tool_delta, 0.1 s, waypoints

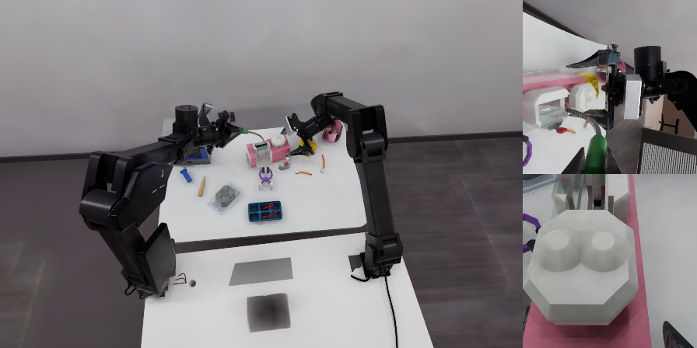R 73 878 574, -78 58 -22, -29 -2 96, 85. L -82 724 524, 75 45 48, 44 -88 14, 11. Camera 931, -1 89 46, 100 2 0

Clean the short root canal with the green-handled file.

R504499499500502500501 L501502499501501500489
